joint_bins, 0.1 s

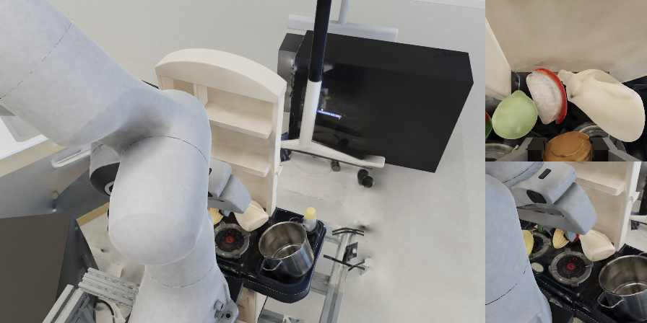R joints -73 -36 140 -169 132 175 -8, 188 15 47, 21 -34 -92, -19 -93 30, 32. Camera -337 -205 732, 69 21 -70, 29 -96 0

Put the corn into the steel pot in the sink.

142 128 128 128 129 134 127 95
